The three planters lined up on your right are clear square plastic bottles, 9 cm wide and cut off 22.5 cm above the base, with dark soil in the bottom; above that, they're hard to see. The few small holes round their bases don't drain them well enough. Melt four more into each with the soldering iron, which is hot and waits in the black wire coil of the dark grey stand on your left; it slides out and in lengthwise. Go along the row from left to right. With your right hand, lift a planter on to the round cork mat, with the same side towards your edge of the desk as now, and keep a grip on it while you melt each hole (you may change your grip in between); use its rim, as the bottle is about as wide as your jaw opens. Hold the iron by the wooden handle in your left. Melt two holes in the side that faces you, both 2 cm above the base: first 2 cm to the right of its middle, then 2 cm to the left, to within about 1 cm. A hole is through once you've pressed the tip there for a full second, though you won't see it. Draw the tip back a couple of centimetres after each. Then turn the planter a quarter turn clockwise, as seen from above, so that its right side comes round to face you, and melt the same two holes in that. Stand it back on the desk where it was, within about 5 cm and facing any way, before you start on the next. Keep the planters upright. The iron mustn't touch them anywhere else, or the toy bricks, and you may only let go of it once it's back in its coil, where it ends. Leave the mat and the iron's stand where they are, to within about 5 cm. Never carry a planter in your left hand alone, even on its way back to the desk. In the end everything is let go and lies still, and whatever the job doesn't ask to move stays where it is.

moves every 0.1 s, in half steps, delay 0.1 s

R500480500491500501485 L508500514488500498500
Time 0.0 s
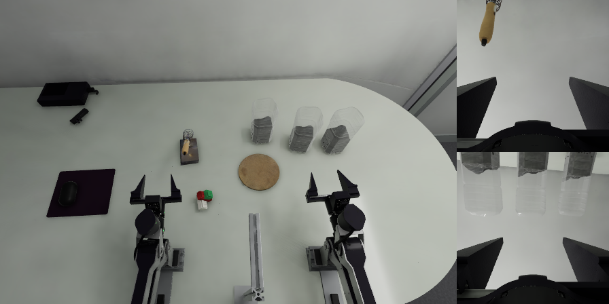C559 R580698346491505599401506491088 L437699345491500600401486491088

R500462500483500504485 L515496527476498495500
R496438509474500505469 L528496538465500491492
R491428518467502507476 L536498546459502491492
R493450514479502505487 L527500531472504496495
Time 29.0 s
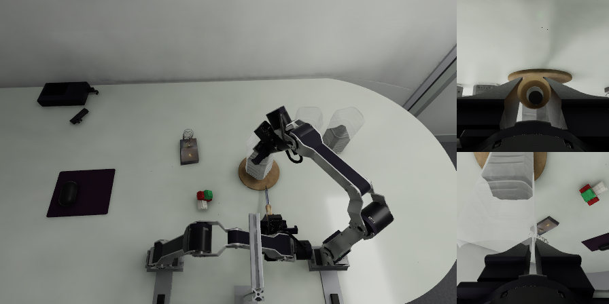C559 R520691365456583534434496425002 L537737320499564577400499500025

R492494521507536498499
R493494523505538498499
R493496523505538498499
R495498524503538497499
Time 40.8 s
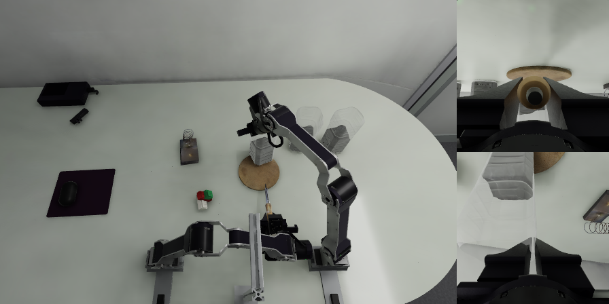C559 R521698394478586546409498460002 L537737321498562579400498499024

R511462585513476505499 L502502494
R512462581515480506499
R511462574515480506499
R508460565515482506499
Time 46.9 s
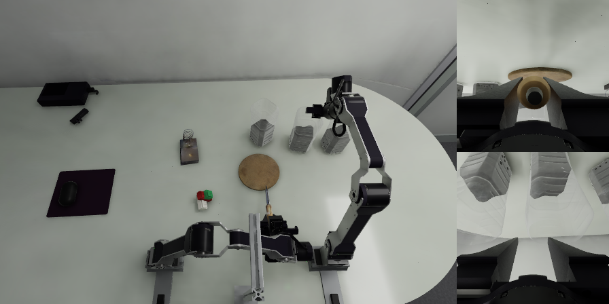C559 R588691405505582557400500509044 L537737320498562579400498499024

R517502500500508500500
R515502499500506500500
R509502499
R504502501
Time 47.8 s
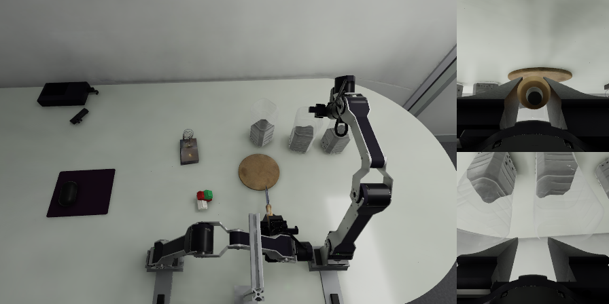C559 R590691406507581558401500513044 L537737320498562579400498499024

R493550523
R493550523
R492546521
R491528512499502502460
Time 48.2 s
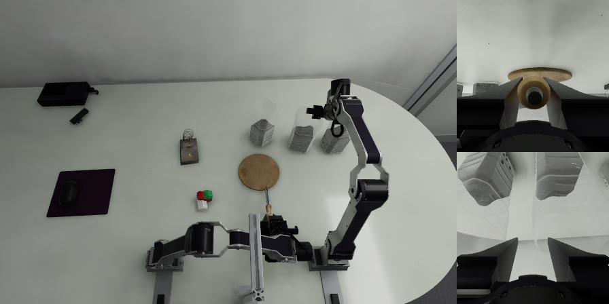C559 R590699410508581558401500513044 L537737320498562579400498499024

R494516504499502502460
R495506502500500500471
R497502503500500500491
hold
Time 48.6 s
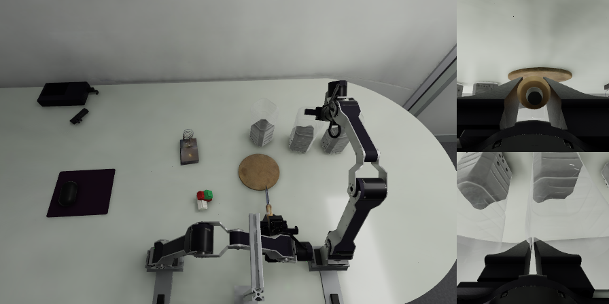C559 R590700410508582557401500514002 L537737320498562579400498499024

R499504502
R499506502
R499488502
R499470502
R499456502
R500444500
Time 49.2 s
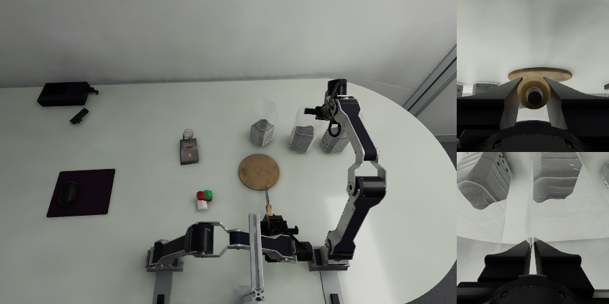C559 R590700409508584553401501514002 L537737320498562579400498499024

R499448504508498501499
R498452510513498500499
R496460509513498500499
R496462509513500500499
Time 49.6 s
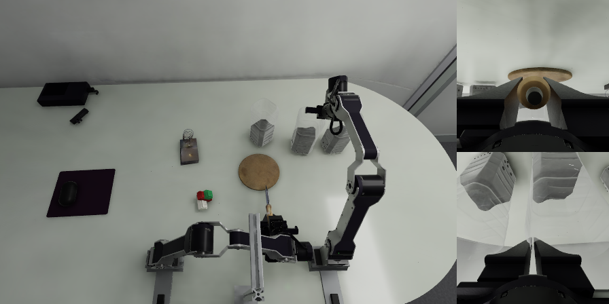C559 R590698409509585552401502515002 L537737320498562579400498499024

R497462507513500500499
R497462507513498500499
R498466506510498502499
R498476506506500500499
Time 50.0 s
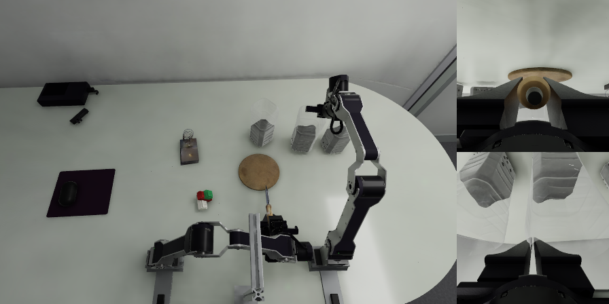C559 R590695409509583555401501515002 L537737320498562579400498499024

R499488504
hold
hold
hold
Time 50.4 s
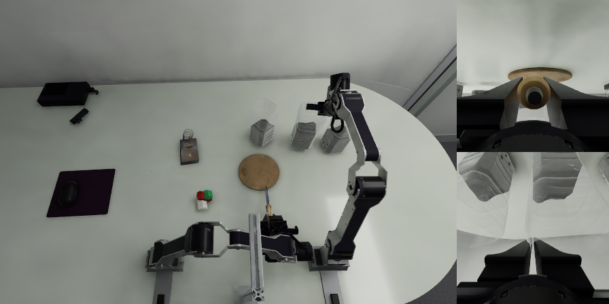C559 R590693410509582556401501514002 L537737320498562579400498499024

R486500491500498500499
R473500481
R452498467499494502499
R440494460501492503499
R454494468502494501499
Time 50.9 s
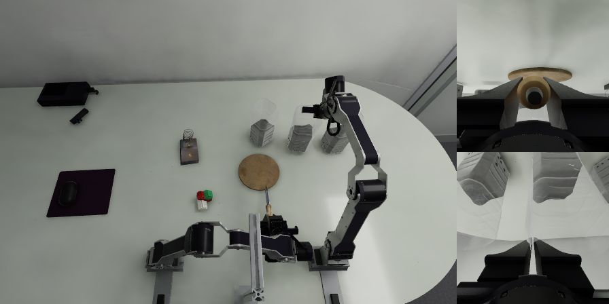C559 R584693406507583556401501512002 L537737320498562579400498499024

R454496468500494500499
R448498463500494500499
R450498462
R445498460499494502499
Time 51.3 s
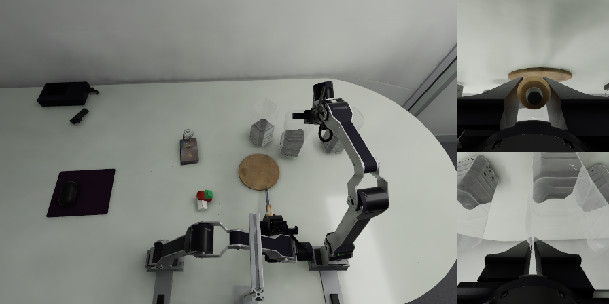C559 R574692399505582557400501507002 L537737320498562579400498499024

R443498459499492502499
R448498461500492500499
R447498459500494500499
R445500458500494500499
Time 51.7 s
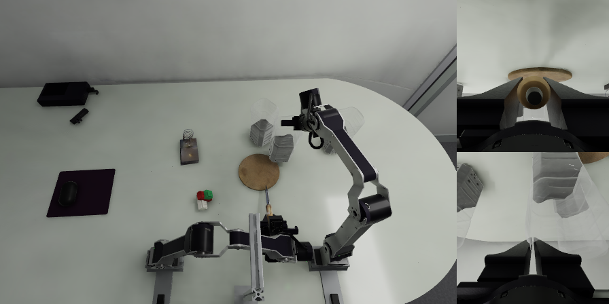C559 R561691391500582557400500501002 L537737320498562579400498499024

R447500459498494499499
R447500459498494499499
R445498458498494499499
R448498463500494500499
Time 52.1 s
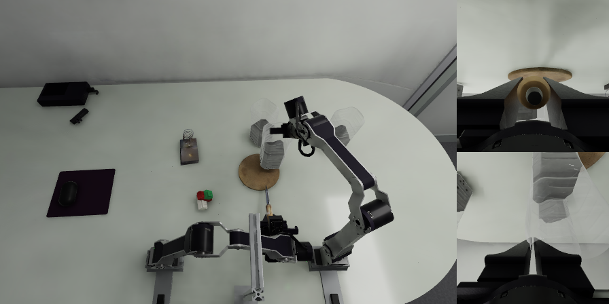C559 R551690384498582557400500496002 L537737320498562579400498499024

R449508464500494500499
R455516466500496500499
R472514479
R488524493
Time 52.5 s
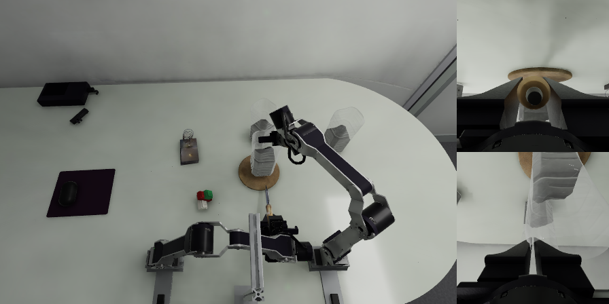C559 R540692376495583556400500491002 L537737320498562579400498499024

R499532502
R504528501
R505530498
R504526500498502499499
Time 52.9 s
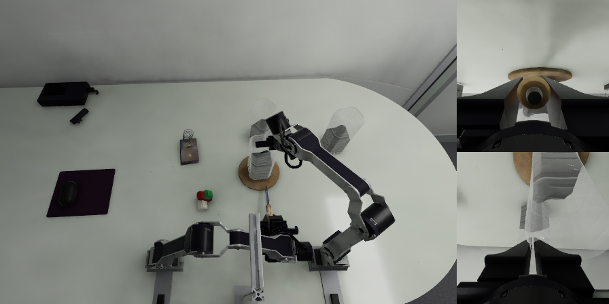C559 R540696376495582556400500491002 L537737320498562579400498499024

R502526501
R502520501
R501522498
R502528494494502498499
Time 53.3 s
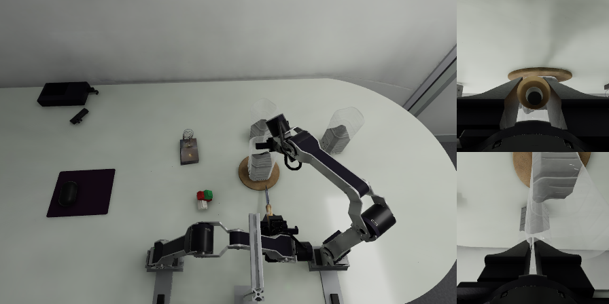C559 R540698376494582557400499491002 L537737320498562579400498499024

R503532493493502497499
R502536490491502496499
R500538489491502496499
R502538490491502496499
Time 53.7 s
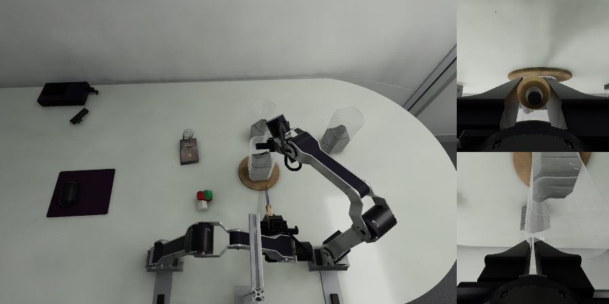C559 R540698376495581558400499492002 L537737320498562579400498499024

R502536490491500496499
R502536490489500496499
R501536492489500496499
R501534492489500496499
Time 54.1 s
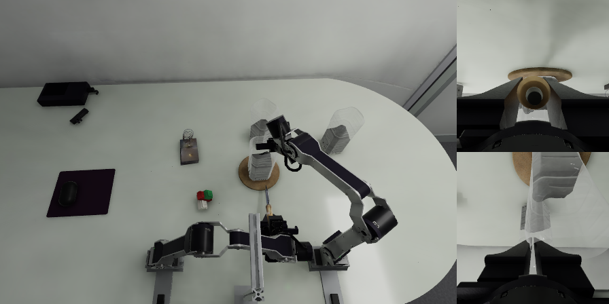C559 R540698376494581559400499492002 L537737320498562579400498499024

R501534492489500496499
R501534492489500496499
R500532494491500496499
R501532492491500496499 L498498512
R502532490491500496499 L495498524
R502532488491500496499 L493498531503500499490
R500530487491500496499 L491496531
R501530485491500496499 L491494524
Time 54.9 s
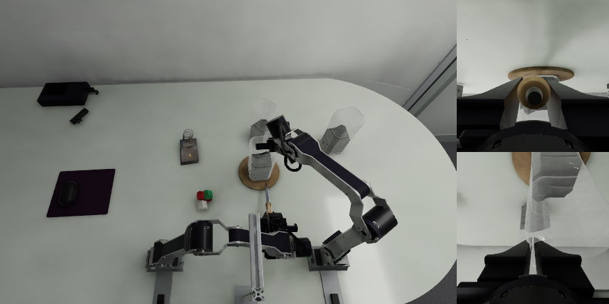C559 R540698376494580559400498492002 L537738323499561579400497501024

R501530485489500496499 L494494517
R503532486489500496499 L496494516
R500532487489500496499 L496496516
R500532487489500496499 L496496516
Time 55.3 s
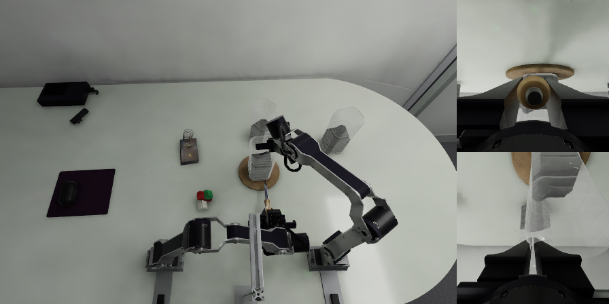C559 R540698376494580559400498493002 L536737326499561579400498500024

R502532488489500496499 L496498516
R500532487489498496499 L498498512
R500532487489498496499 L498496510
R500530487489498496499 L498496512
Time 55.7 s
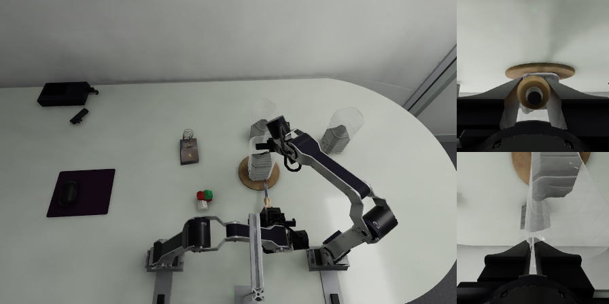C559 R540698376494580559400498493002 L536737327499561579400497501024

R500530487489498496499 L497496514
R500530487489498496499 L497496514
R500530487489498496499 L495496513
R502530488489498496499 L495496513
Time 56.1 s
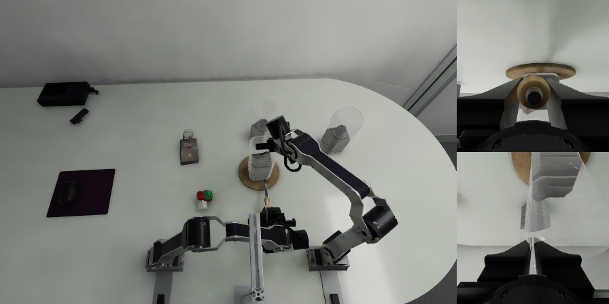C559 R540698376494580559400498493002 L536737327499562579400497501024

R500530487489498496499 L497496514
R500530487489498496499 L498496512
R500530487489498496499 L496498511
R500530487489498496499 L495498513
R500530487489498496499 L495498513
R500530487489498496499 L496498511
R500530487489498496499 L496498511
R500530487489498496499 L498496512
R500530487489498496499 L498496512
R502530488489498496499 L496498511
R500530487489498496499 L496498511
R500530487489498496499 L498498493
R500530487489498496499 L499498474
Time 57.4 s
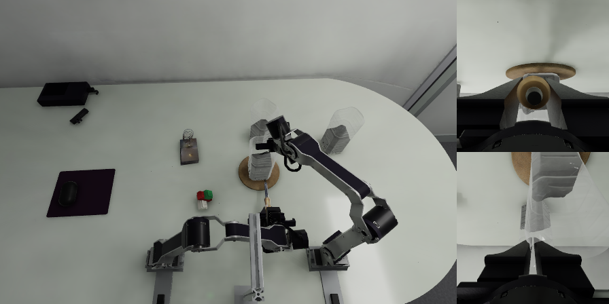C559 R540698376494580559400498493002 L536737327500562579400498501024

R500530487489498496499 L491498456
R500530487489498496499 L488502442
R502530488489498496499 L470504459
R500530487489498496499 L458502482
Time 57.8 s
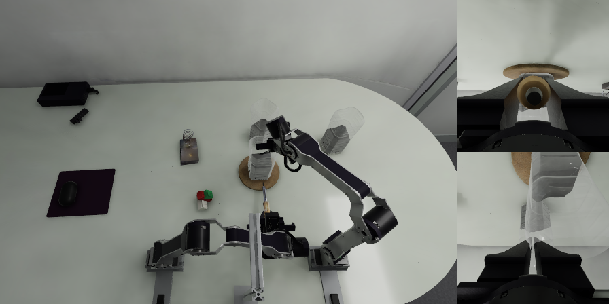C559 R540698376494580559400498493002 L534737322498561579400499499024

R500530487489498496499 L456498496
R500530487489498496499 L476496508
R502530488489498496499 L487496517
R500530487489498496499 L493498519
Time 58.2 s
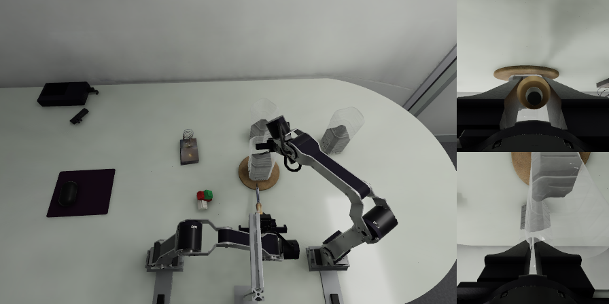C559 R540698376494580559400498493002 L528737322498561579400498500024

R500530487489498496499 L495498513
R502530488489498496499 L496500509
R502530488489498496499 L499500508
R500530487489498496499 L499500508
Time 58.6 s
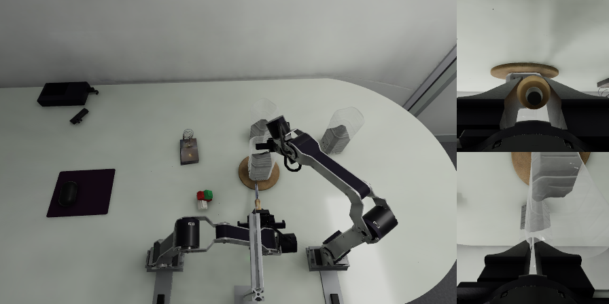C559 R540698376494580559400498493002 L527737326498561579400498499024

R500530487489498496499 L500498506
R502530488489498496499 L500500504
R500530487489498496499 L500498504
R500530487489498496499 L500498506
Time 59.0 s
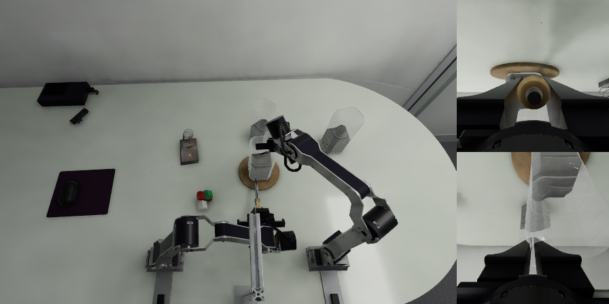C559 R540698376494580559400498493002 L527737327499561579400498500024

R502530488489498496499 L500498506
R502530488489498496499 L500498506
R500530487489498496499 L500500506
R500530487489498496499 L500500506
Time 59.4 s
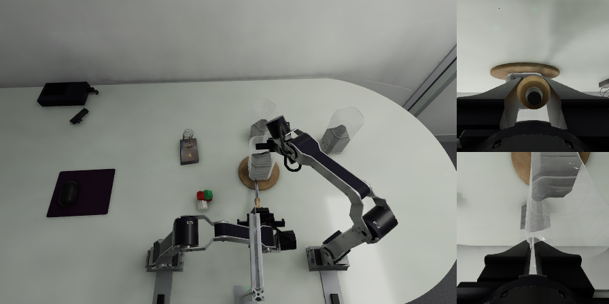C559 R540698376494580559400498493002 L527737327499561579400497501024

R502530488489498496499 L500498506
R502530488489498496499 L498498506
R500530487489498494499 L499500504
R500530487489498494499 L500498504
R502530488489498496499 L500498504
R502530488489498496499 L499500504
R502530488489498496499 L499500504
R502530488489498496499 L499500504
R502530488489498496499 L499500504
R502530488489498496499 L499498504
R502530488489498496499 L500498504
R502524490491498495499 L502498484
R502518494493498495499 L501496462
R501510498495498496499 L522498453
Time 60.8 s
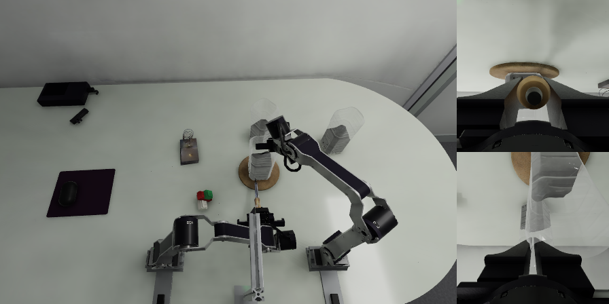C559 R540698376495580559400498493002 L526736326498561579400499498024

R502504501497498497499 L547504449
R502506501497498497540 L559508469
R503506499497498497540 L559512484
R507482494500492496532 L538510491
